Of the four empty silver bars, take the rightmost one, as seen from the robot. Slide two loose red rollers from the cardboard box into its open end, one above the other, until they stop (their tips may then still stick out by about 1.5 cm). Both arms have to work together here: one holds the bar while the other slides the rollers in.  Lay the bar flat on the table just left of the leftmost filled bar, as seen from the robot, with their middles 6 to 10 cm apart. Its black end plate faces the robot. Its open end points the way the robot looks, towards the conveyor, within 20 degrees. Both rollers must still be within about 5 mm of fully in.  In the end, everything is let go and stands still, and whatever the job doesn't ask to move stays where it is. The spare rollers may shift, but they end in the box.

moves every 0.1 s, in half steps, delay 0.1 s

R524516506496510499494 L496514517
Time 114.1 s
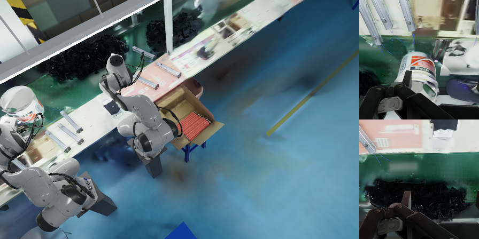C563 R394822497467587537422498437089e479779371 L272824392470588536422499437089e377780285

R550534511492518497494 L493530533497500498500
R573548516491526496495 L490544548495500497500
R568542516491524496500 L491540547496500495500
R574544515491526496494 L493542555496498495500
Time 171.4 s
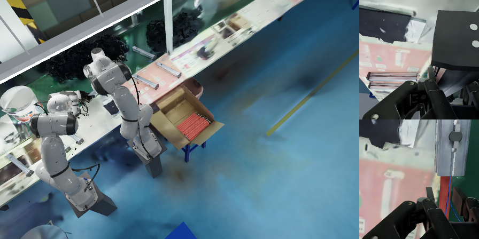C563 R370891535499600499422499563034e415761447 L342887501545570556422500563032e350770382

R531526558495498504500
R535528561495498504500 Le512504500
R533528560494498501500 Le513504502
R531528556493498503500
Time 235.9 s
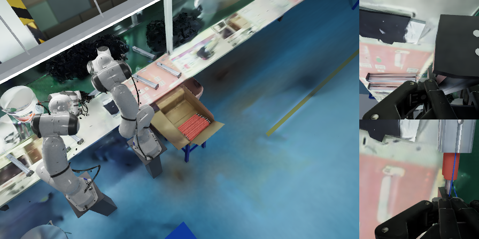C563 R371896537494600493421500562000e414763452 L342888501545570556422500563032e352770382

R480498475503504495500
R480500475
R479500477
R483500479
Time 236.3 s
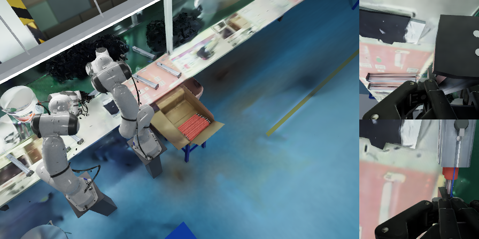C563 R369895534494600493422500562000e415763450 L342888501545570556422500563032e352770382

R483500479
R483500479
R483500479
R485500483
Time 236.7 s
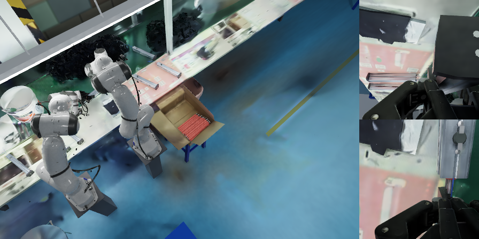C563 R367895532495600493422500562000e415762449 L342888501545570556422500563032e352770382

R489502488
R491502492
R493502493
R493502493
R493502493
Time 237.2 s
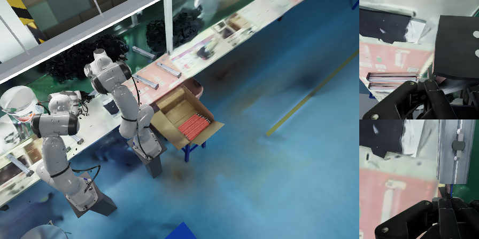C563 R367894531495600493422500562000e415762449 L342888501545570556422500563032e352770382

R490502493
R491502492
R493502493
R493502493
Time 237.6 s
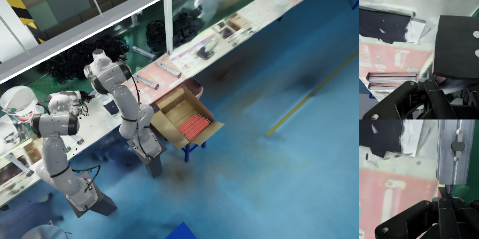C563 R367894531496600494422500563000e415762448 L342888501545570556422500563032e352770382

R493502493
R493502493
R503494507
R510484521
R512456525
R513432528
R506410516 L497504498
R498398503 L494508494
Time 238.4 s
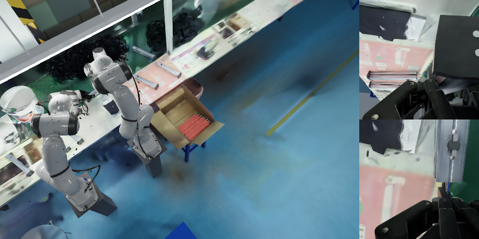C563 R367890532496600495422500563000e417761447 L343887502546569556423500563032e352770382

R479414477498500499520 L493508496
R463434454498500499520 L493508496
R468460458498500499518 L493508496
R466480449497500498528 L493508496
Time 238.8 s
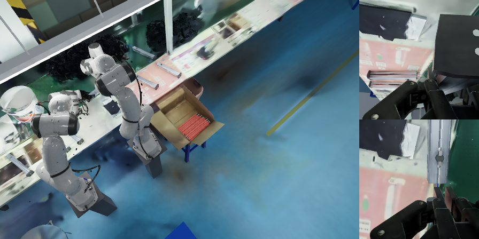C563 R363878529495600495422499563016e422757442 L343887502546569556423500563031e352770382

R465490444498502496519 L493506496
R467492448498502496518 L493504496
R462494442499502497527 L495502497
R458498439499500497518 L495500497
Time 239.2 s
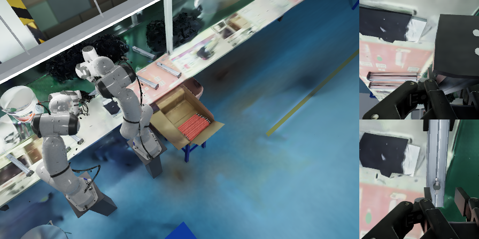C563 R355876519495600495422500563040e423756439 L343888502546570556422500563031e352771382

R468498453498500499517 L496500499
R477512469500502500508
R487524484
R490538493
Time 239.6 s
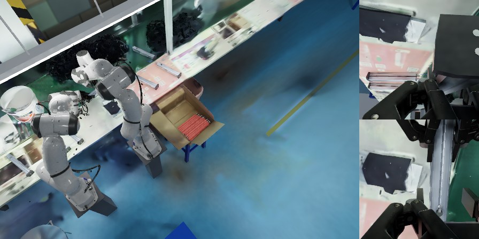C563 R349877510496600494422501562058e423756436 L342888501545570556422500563031e352771382

R491544499
R489544502
R488542507
R486538510
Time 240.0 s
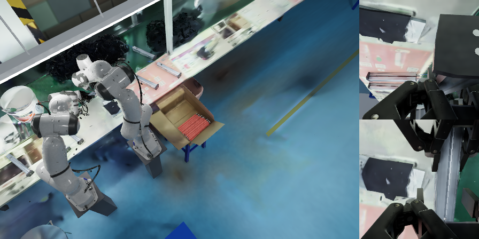C563 R349882507496600494422501562058e422756436 L342888501545570556422500563031e352771382

R487532513
R489524514
R490524515
R490524515
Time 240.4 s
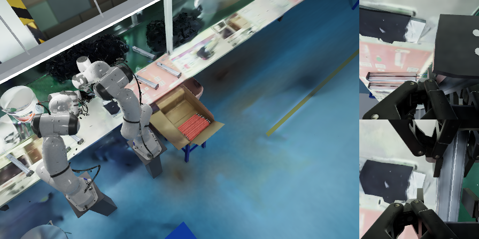C563 R348885506496600494422501562058e420757437 L342888501545570556422500563031e352771382

R492522516
R492522516
R491520518
R491518518
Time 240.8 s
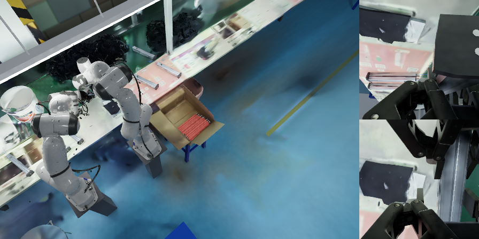C563 R348887506496600494422501563058e419757438 L342888501545570556422500563031e352771382

R491516518
R492514516499500502487
R492512516499500502487
R491510518499500502490
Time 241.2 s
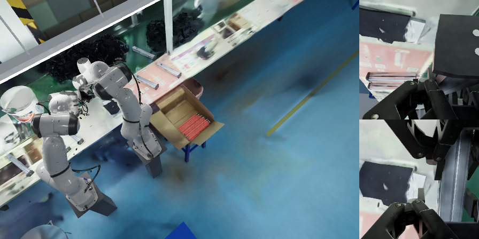C563 R348888506496600495422501563050e418757438 L342888501545570556422500563031e352771382

R495510516
R495510516
R495510516
R495508516
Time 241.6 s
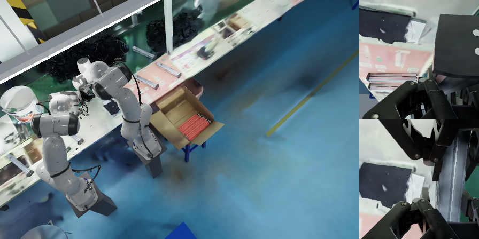C563 R347889506496600494423501563045e418757438 L342888501545570555422500563031e352771382

R496504517
R498500513
R500496507
R501496503502500501460
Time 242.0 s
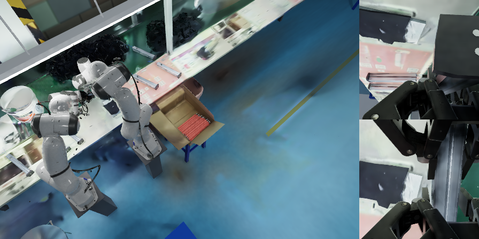C563 R347890508496600494422501563045e416758440 L342888501545570555422500563031e352771382

R503496499500500500460
R502496497500500500460
R501496498502500501468 L503498499
R504496498500500500468 L503498499
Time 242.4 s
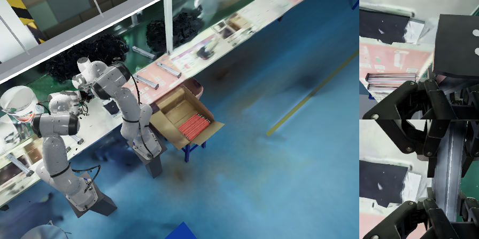C563 R347890508496600494422501563032e416758440 L342888501545570556422500563031e352771382

R504496498500500500468 L503498499
R504496498 L503498499
R504496498 L503498499
R504496498 L503498499
R502498497 L503498499
R502498497
R502498497
R502498497
R502498497
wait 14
L502500501500500500529
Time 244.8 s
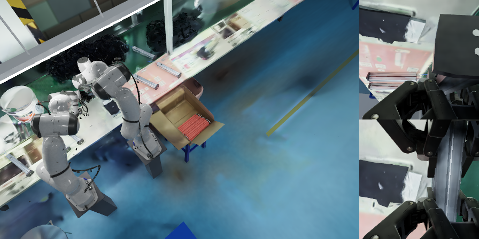C563 R347889508496600494422500563032e416758439 L342887501545570556422500563031e352770382

L502500501500500500529
L500500500500500500529
L497502501500498500520
R500496507 L496506499499498502510
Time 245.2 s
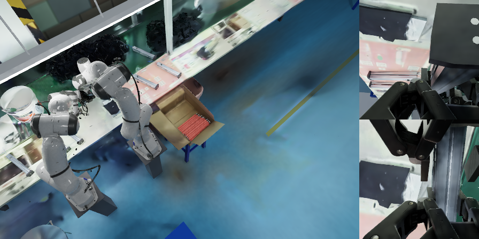C563 R347890507496600494422501562032e416758439 L343887501546569556423500563055e352770382

R500496507 L497508498
R500496507 L497508498
R500498507 L497508498
R501500506 L496508499
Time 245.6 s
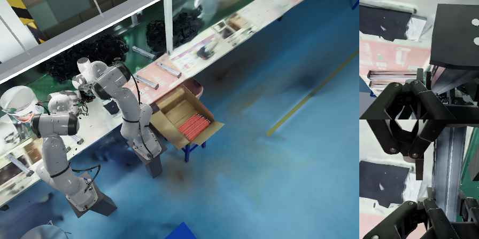C563 R347889507496600494422501562032e417758439 L343887501546569556423500563060e352770382

R499500504 L497506501
L497506501
L497504501
L499504502
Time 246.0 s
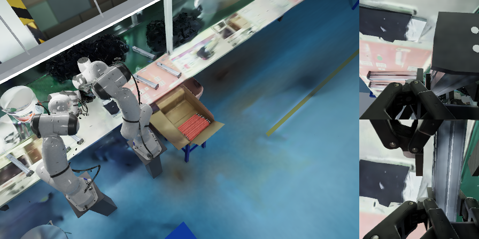C563 R347889508496600494422501563032e417758439 L342887501546569556422500563060e352770382

L501504503
L494488491
L486472481
L478456471
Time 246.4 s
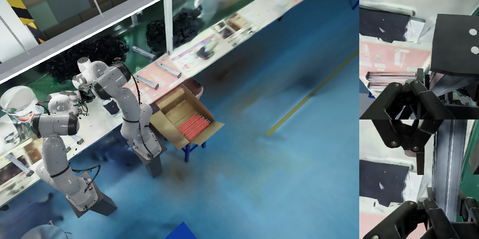C563 R347889508496600494422500563032e417758439 L341887501545570556422500562060e352770382

L474444459
R525506514502486501490 L467436440497510501509
R551510528503470499490 L464434427494516501509
R552510529503470499490 L475446436496514499507
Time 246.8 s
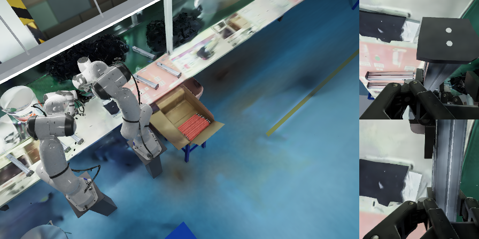C563 R348889509496600494420500560031e417758440 L335881497543571555423498564070e348766377

R570512536503462499490 L476450430495518497510
R582516539503454499490 L469454423494520498510
R568514528503462499490 L479464434494518498507
R573512531503458499490 L475460429494518498509
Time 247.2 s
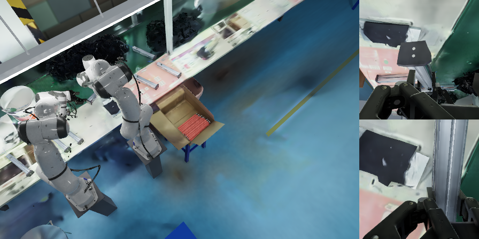C563 R356890514497600494412500547032e418758441 L329876490545573551427497568080e344762371

R575512532503452502490 L473456425494522498509
R559510524503460502490 L482464436495518497507
R567510529503458502490 L493472452496512495500
R574512534506454502490 L505482467497508493500
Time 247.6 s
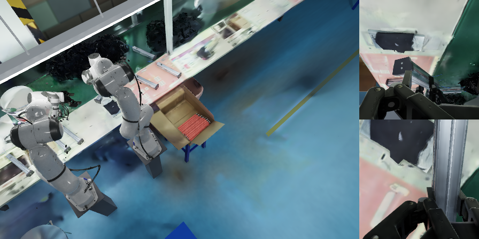C563 R366892520498600494404500529032e420758443 L324871483547575547432497573089e339759365

R559510527506462502490 L511492476496508495500
R567514532506458502490 L510496480496506495500
R573516535506452502490 L509496482495506497500
R558514528506460502490 L505494484498504496500
